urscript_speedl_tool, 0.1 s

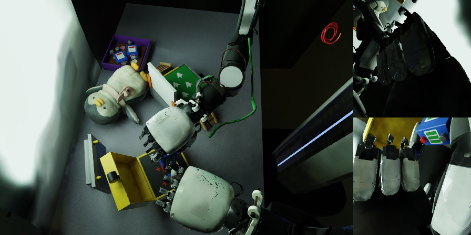R -22 570 187, 6 84 -54, 84 25 48, 39, tips 41 104 69, 45 40 75, 24 75 5, 38 73 -10, 51 70 -25. L 25 490 97, -6 67 74, -92 -32 21, 35, tips 34 -100 76, 37 -39 78, 22 -73 12, 37 -72 -1, 51 -71 -14. Camera 678, 0 89 46, 100 0 0

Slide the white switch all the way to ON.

speedl(in_tool([0.004, 0.021, 0.024, -0.02, -0.11, 0.13]), a=5) # right
rq_move(255) # right
set_thumb([0.000, 0.000, 0.000]) # right
set_index([0.000, 0.000, 0.000]) # right
set_middle([0.000, 0.000, 0.000]) # right
set_ring([0.000, 0.000, 0.000]) # right
set_little([0.000, 0.000, 0.000]) # right
speedl(in_tool([0.000, 0.000, 0.000, 0.00, 0.00, 0.00]), a=5) # left
rq_move(147) # left
set_thumb([0.000, 0.000, 0.000]) # left
set_index([0.000, 0.000, 0.000]) # left
set_middle([0.000, 0.000, 0.000]) # left
set_ring([0.000, 0.000, 0.000]) # left
set_little([0.000, 0.000, 0.000]) # left
